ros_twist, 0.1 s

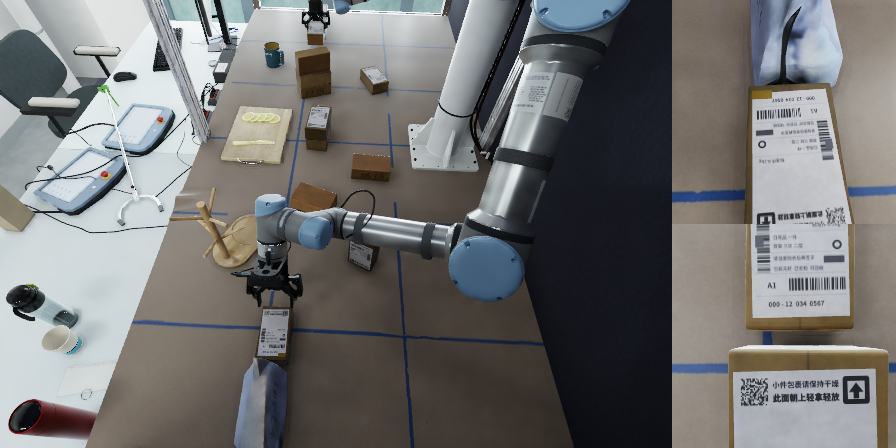R 565 -757 83, 0 0 -100, -100 1 0, 85. L 576 757 79, 0 48 -88, 100 -1 0, 87. Camera 408 1111 1003, 1 -57 -82, -100 -3 1

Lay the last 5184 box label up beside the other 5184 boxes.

right_twist: {linear: {x: 0.001, y: 0.001, z: -0.061}, angular: {x: 0.00, y: 0.00, z: 0.00}}
right_gripper: {position: 0.045}
left_twist: {linear: {x: 0.000, y: 0.000, z: 0.000}, angular: {x: 0.00, y: 0.00, z: 0.00}}
left_gripper: {position: 0.088}
